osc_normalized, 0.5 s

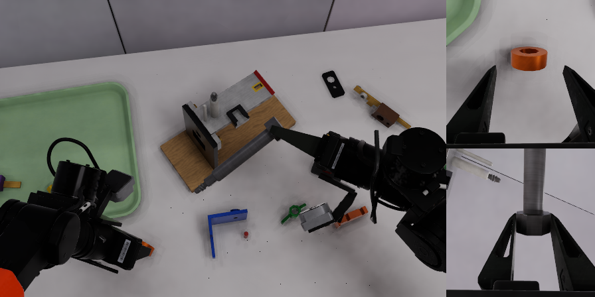R 339 -72 256, 55 83 -6, -30 27 91, 30. L 248 177 52, 5 -40 -91, -53 -79 31, 61. Camera 71 47 912, 36 -5 -93, -14 -99 0

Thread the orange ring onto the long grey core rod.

[0.000, 0.000, 0.000, 0.000, 0.000, 0.000, 1.00, 0.004, -0.043, -0.094, 0.000, 0.000, 0.000, -0.30]
